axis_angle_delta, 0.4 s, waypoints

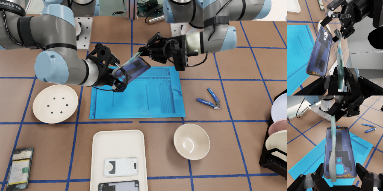R 451 -51 211, -41 50 -76, 76 65 1, 76. L 361 36 264, -14 -91 -38, -23 -34 91, 16. Camera 853 -12 814, -48 7 -88, 4 100 7

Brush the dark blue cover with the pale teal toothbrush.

right position: 0.0 0.0 0.0; gripper: 3.6
left position: -0.5 0.9 0.6; rotation: 0.02 0.99 0.12 0.2; gripper: 0.0
